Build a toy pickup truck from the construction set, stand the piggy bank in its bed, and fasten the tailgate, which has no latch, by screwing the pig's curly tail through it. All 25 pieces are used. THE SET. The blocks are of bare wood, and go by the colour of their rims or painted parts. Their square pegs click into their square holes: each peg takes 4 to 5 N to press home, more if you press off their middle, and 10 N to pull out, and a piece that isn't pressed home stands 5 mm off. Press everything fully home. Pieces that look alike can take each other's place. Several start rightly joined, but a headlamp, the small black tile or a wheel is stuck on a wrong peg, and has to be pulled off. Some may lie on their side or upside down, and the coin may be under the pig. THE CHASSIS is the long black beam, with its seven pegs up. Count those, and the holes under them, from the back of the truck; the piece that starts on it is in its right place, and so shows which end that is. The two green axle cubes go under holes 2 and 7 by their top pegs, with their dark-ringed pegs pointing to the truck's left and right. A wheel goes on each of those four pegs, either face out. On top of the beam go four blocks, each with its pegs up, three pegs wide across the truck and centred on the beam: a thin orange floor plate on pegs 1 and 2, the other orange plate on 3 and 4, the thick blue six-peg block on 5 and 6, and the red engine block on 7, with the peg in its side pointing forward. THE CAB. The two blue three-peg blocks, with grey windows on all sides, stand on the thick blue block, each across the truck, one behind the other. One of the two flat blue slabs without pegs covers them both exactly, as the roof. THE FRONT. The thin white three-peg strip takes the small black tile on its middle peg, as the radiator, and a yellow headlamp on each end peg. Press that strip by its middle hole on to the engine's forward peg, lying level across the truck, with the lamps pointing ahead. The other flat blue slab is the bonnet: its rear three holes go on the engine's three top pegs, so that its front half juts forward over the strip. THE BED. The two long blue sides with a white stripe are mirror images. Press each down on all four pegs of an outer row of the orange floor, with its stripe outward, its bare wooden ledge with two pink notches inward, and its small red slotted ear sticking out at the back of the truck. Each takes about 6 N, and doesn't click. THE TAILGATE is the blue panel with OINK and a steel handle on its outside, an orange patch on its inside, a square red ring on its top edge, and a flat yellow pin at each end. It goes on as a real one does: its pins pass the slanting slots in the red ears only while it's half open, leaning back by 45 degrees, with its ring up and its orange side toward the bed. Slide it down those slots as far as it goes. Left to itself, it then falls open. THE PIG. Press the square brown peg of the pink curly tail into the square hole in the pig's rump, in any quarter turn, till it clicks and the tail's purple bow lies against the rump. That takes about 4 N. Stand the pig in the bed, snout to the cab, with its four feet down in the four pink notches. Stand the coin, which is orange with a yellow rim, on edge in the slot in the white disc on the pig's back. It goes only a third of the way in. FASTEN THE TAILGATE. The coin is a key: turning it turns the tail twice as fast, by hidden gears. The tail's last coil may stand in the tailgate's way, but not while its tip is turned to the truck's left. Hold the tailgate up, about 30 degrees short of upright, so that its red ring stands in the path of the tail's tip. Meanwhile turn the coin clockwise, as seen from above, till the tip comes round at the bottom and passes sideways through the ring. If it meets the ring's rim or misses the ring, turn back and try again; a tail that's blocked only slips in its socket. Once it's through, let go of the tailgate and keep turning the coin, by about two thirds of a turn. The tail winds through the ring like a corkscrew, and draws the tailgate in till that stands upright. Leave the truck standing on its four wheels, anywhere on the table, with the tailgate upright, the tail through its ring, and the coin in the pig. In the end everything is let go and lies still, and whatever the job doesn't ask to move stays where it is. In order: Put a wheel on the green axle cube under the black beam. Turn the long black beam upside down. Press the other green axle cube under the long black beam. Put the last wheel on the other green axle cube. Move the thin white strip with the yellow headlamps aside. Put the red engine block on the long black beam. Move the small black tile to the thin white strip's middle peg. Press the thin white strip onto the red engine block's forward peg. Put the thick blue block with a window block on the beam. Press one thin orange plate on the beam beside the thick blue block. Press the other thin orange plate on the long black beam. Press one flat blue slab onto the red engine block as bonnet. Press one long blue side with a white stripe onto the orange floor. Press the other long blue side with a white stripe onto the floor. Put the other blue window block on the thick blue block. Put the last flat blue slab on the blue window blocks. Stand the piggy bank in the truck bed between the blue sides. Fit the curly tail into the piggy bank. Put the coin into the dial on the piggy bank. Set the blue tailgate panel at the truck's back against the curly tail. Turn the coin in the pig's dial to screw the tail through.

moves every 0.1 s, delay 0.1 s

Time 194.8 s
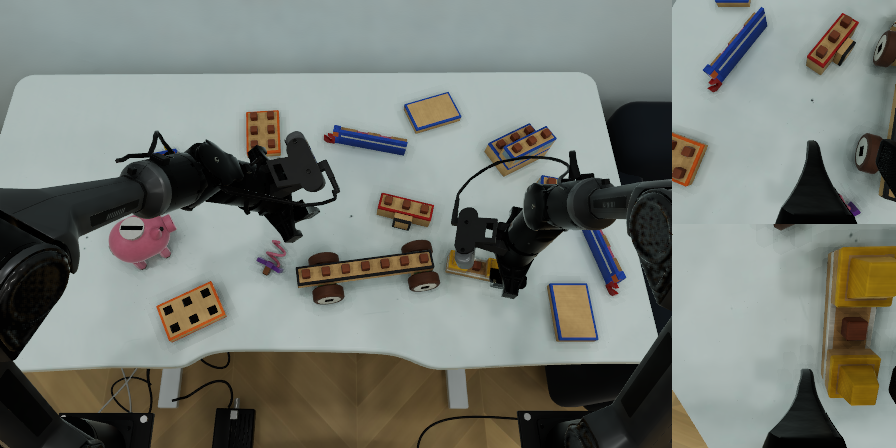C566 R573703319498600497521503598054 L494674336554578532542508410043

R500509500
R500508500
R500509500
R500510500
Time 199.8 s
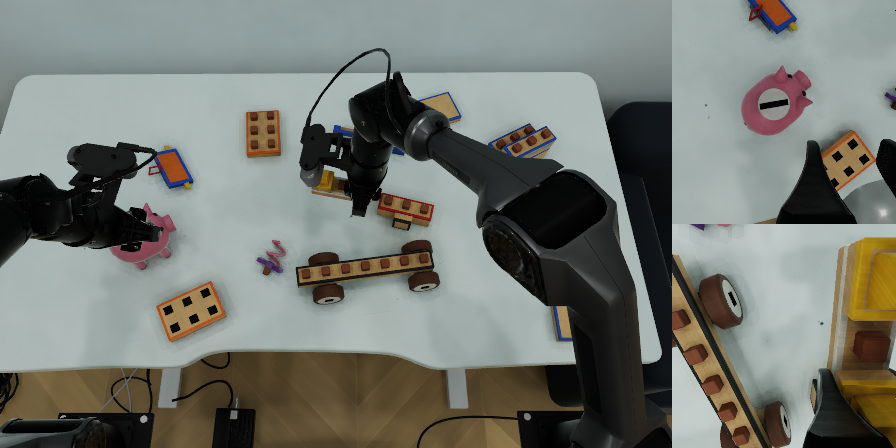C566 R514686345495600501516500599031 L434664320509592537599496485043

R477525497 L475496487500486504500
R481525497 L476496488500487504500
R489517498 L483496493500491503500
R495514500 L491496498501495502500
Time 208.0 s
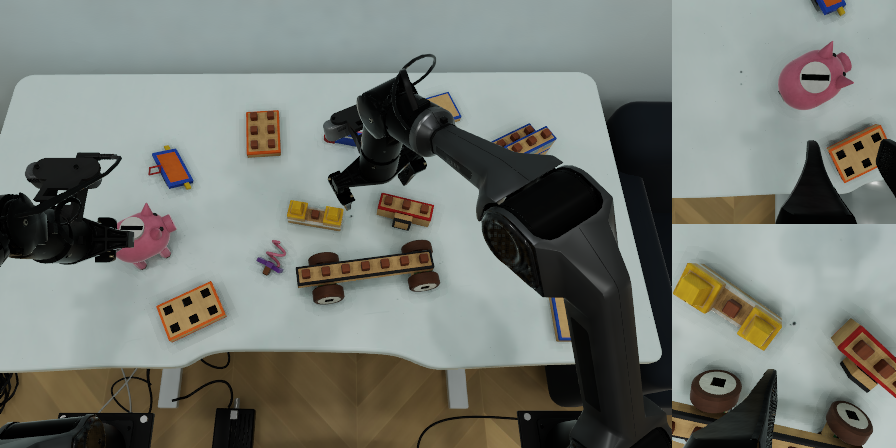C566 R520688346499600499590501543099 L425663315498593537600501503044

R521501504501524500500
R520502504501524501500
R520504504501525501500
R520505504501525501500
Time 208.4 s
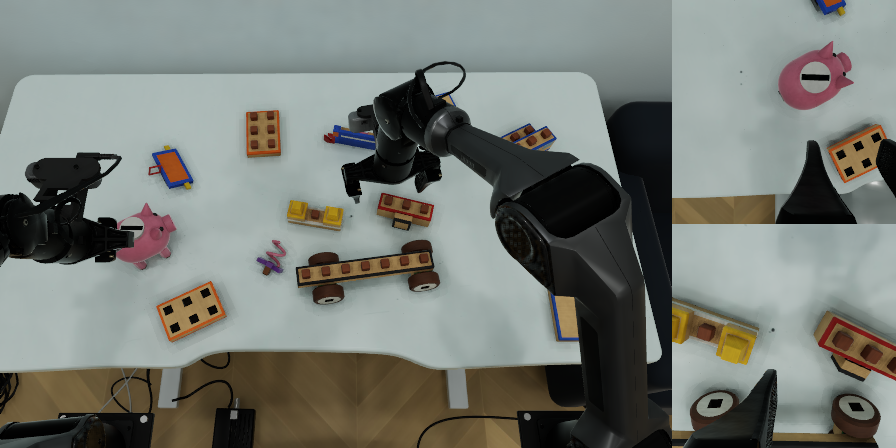C566 R525689347498600501599501515099 L425663315498593537600501503044

R520508503501525500500
R520510503500524500500
R517512502500519500500
R513512502500514500500
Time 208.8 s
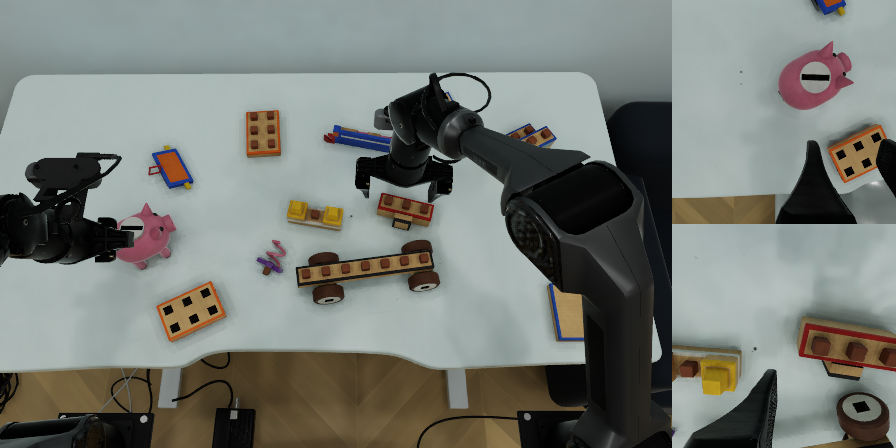C566 R530692348498600501599502489099 L425663315498593537600501503044

R510512501500509500500
R509512501500507500500
R509513500500506499500
R509513500499506499500
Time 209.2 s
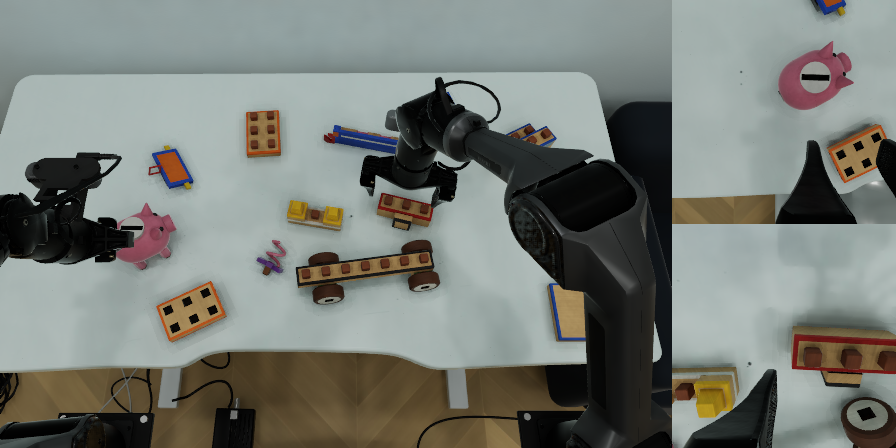C566 R531694348498600503598503481099 L425663315498593537600501503044

R509513500499506499500
R509512500499505499500
R508509499499504499500
R507506499
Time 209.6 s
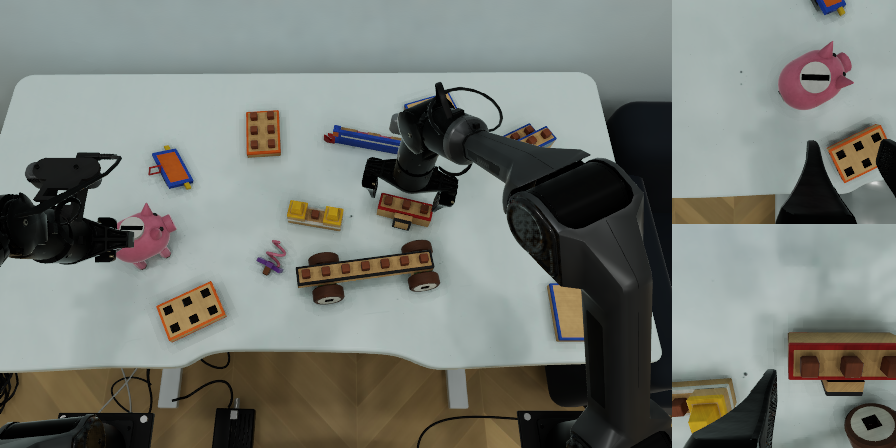C566 R532697348498600503597503477099 L425663315498593537600501503044

R506505499
R506504500
R506504500
R506504500
R506504500
R506504500
R505503500
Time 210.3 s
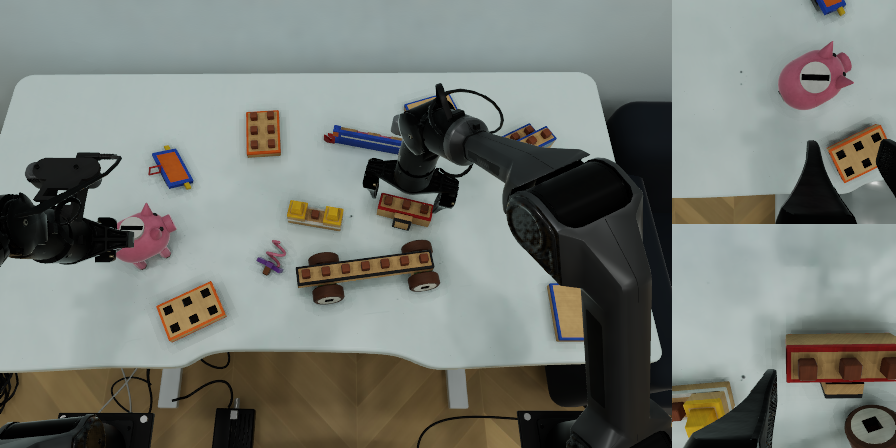C566 R532697348498600502597502476099 L425663315498593537600501503044

R503502499
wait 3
R500503499
R500506499
R500509499499499501500
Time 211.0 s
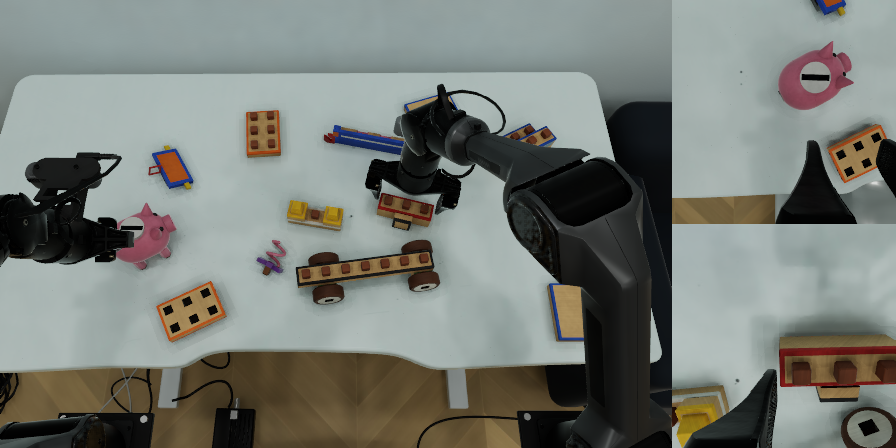C566 R533698348499600502597501475099 L425663315498593537600501503044

R500510499
R500507499
R498504499
R497501500
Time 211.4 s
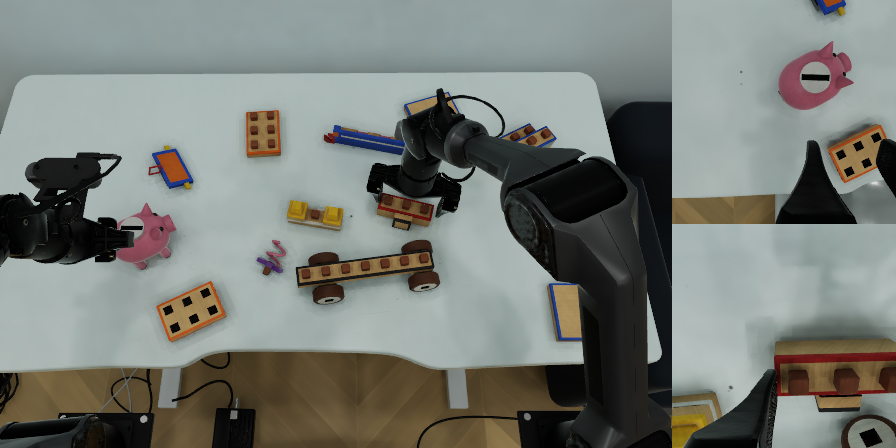C566 R534701348499600501597501475099 L425663315498593537600501503044

R497501500
R497500500
R497500500
R497500500
R497499500
R497499500
R497500500
R497500500
R497500500
R497500500
R497499500
R498500500
hold
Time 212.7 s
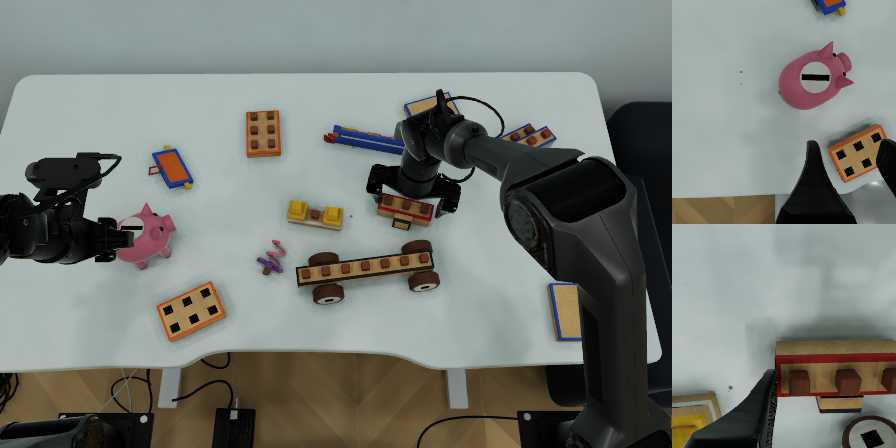C566 R534701348499600501597501475099 L425663315498593537600501503044

hold
hold
R498499500
R496498501
R497498501
R497499501
R497498500
R497498500
R497498500
R497498500
R497498500
R498498501
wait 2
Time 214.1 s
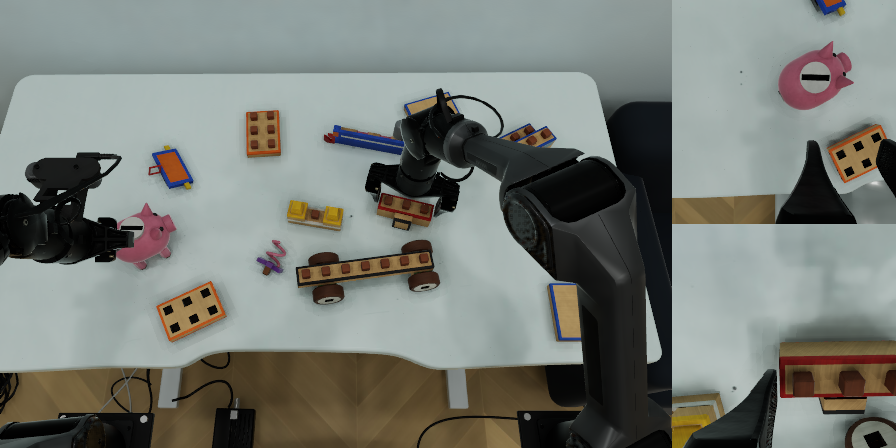C566 R533701348498600502597502476099 L425663315498593537600501503044

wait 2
R500502499
R500505498
R500507498
R500508497
R500506497
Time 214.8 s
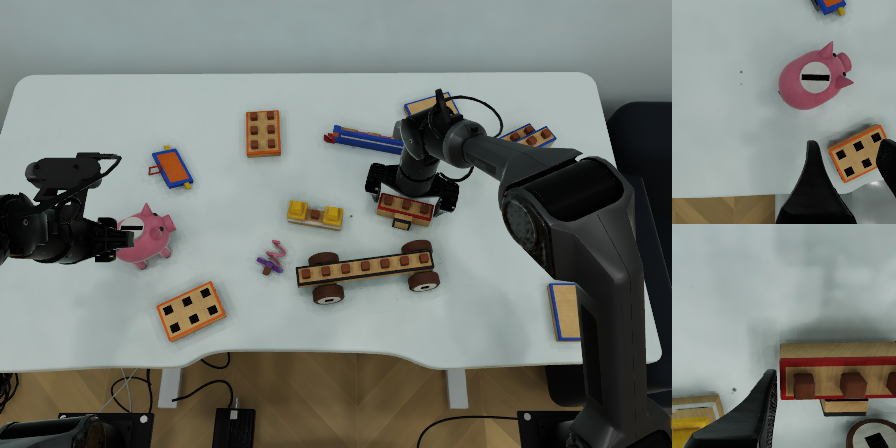C566 R533702348498600501597502476099 L425663315498593537600501503044

R499504498
R499503498
R499503498
R499503498
R499503498
R500502499
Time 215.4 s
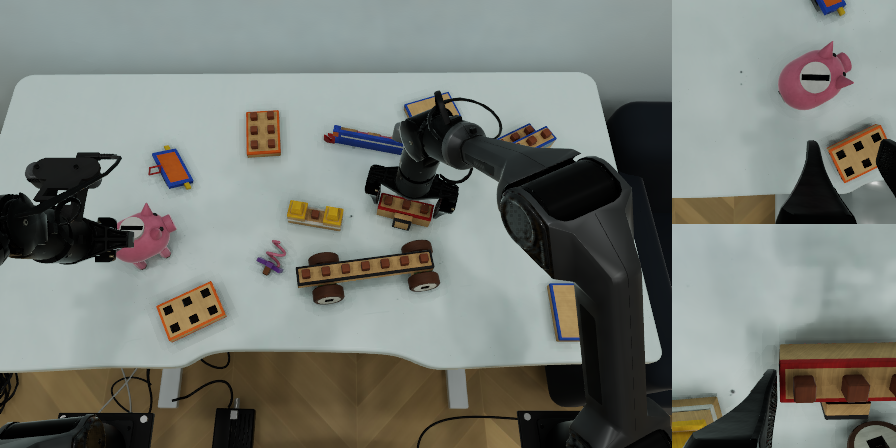C566 R533703348498600501597502476099 L425663315498593537600501503044

hold
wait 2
R500505500
R500509500
R500511501
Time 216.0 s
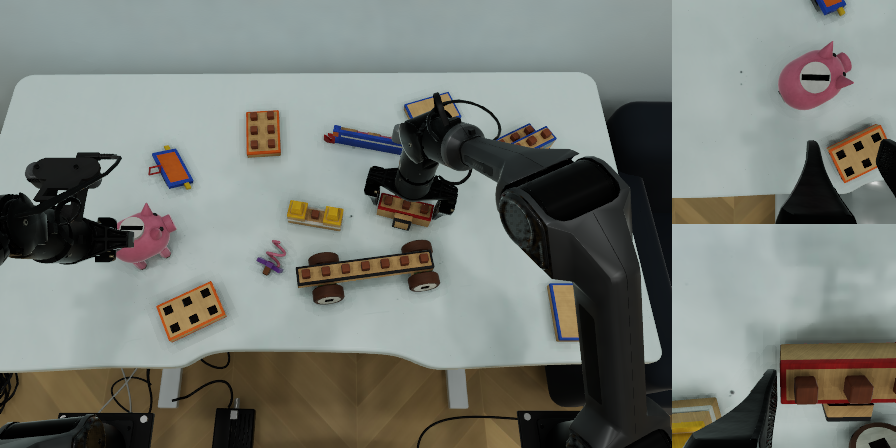C566 R533704348498600501597502476099 L425663315498593537600501503044

R500508500
R501507501
R500507501
R501508501
